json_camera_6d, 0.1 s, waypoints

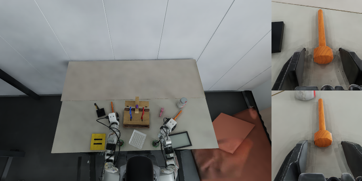R 280 238 1100, 61 -35 71, 72 63 -31, 47. L -173 182 1125, -20 -56 81, 97 -20 10, 46. Camera 1104, 1 -44 -90
{"right": {"position": [0.280, 0.238, 1.100], "rotation": [0.333, -0.696, -0.636, 0.715, 0.626, -0.310], "gripper": 0.047}, "left": {"position": [-0.173, 0.182, 1.125], "rotation": [-0.105, -0.806, -0.582, 0.975, -0.199, 0.099], "gripper": 0.046}}

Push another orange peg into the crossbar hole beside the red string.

{"right": {"position": [0.282, 0.237, 1.102], "rotation": [0.333, -0.696, -0.635, 0.712, 0.628, -0.314], "gripper": 0.046}, "left": {"position": [-0.172, 0.182, 1.124], "rotation": [-0.104, -0.808, -0.580, 0.977, -0.193, 0.093], "gripper": 0.046}}
